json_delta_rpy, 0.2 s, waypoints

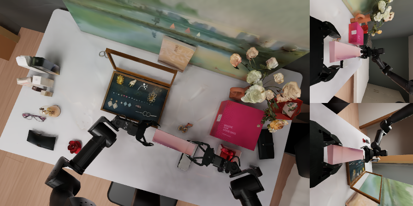R 302 -82 180, -1 92 -40, 100 -2 -7, 59. L 301 92 178, 0 -97 -25, -100 0 0, 90. Camera 393 138 1171, 6 3 -100, 36 -93 0

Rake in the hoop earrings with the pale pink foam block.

{"right": {"position": {"x": 0.0, "y": 0.0, "z": 0.1}, "rotation": {"roll": 0.0, "pitch": 0.1, "yaw": 0.0}, "grip": 0.19}, "left": {"position": {"x": 0.1, "y": -7.7, "z": 1.0}, "rotation": {"roll": 0.0, "pitch": -0.1, "yaw": -0.1}}}
